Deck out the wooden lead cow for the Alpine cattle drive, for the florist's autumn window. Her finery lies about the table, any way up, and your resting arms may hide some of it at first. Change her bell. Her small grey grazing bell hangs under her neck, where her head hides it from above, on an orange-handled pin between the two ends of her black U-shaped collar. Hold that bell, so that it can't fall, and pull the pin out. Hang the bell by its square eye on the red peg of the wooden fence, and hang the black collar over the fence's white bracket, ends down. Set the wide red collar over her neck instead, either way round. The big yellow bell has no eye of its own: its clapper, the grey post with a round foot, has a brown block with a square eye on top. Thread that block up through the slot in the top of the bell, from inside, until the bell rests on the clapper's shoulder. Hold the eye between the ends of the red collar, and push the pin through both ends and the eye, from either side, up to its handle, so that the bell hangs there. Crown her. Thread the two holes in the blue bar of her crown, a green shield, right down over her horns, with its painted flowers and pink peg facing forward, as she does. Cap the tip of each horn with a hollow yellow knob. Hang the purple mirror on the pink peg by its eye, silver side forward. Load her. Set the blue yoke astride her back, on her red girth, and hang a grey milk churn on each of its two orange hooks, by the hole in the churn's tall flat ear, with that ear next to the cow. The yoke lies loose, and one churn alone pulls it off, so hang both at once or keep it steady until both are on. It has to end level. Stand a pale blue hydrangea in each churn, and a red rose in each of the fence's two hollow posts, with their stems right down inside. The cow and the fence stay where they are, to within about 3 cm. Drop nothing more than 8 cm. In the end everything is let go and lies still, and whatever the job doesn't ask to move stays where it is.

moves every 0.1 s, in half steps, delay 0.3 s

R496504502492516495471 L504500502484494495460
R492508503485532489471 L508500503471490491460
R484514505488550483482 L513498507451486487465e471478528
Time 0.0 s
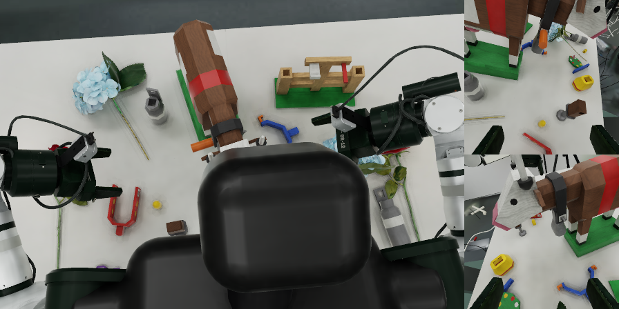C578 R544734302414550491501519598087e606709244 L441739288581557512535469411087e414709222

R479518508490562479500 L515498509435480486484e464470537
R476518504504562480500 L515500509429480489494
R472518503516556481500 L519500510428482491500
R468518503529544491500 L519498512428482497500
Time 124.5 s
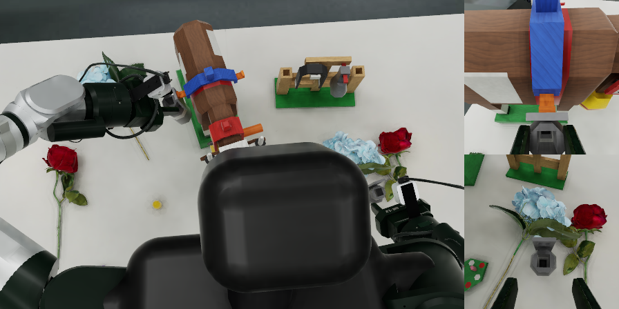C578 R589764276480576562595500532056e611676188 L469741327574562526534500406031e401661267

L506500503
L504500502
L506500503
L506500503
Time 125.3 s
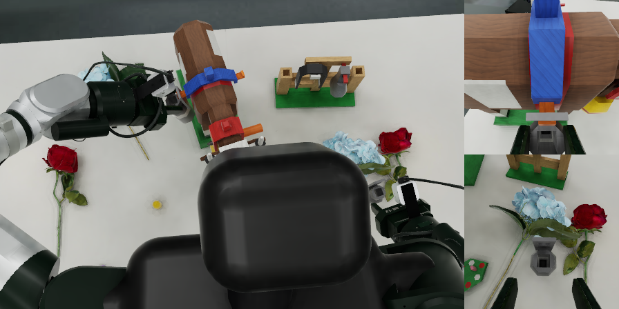C578 R589764276480576562595500532056e611676188 L471741328574562526534500406031e402661268

L504500502
L502502500
L502504500
L502506500
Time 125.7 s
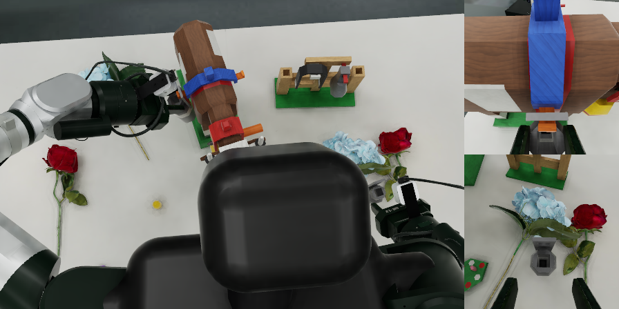C578 R589764276480576562595500532056e611676188 L472741328574562526534500406031e402661269

L502508502
L500508504
L500506502
L500506502
L500506502
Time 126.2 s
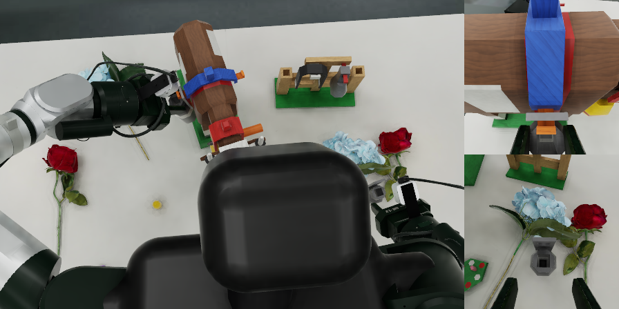C578 R589764276480576562595500532056e611676188 L473742328574562526533500406031e403662269

L500504502
hold
hold
hold
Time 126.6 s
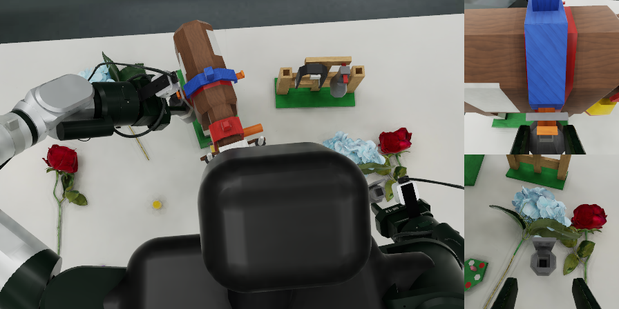C578 R589764276480576562595500532056e611677188 L473743328574562526533500406031e403663269

R495508510494502499495
R492518517486502497495
R489526529490502497500
R489534533494502497500
R488534525
R490528521
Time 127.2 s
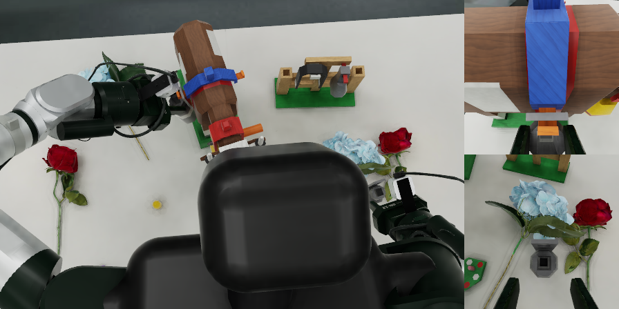C578 R588767278481580557595500531052e609682190 L473743328574562526533500406031e403663269

R495518512
R495510506
R496504502
hold
